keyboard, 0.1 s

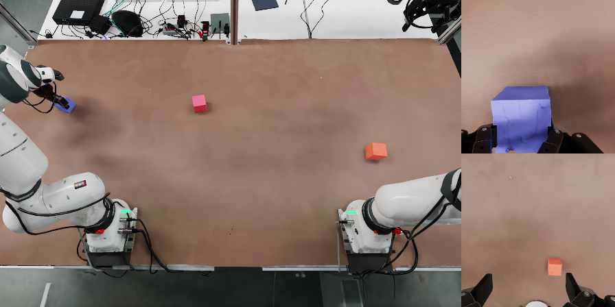R 597 549 634, -2 99 -10, 100 2 -6, 90. L -847 986 648, 0 100 0, 92 0 -39, 54. Camera 1019, 0 93 36, 100 0 0

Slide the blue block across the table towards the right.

L> r3 x41
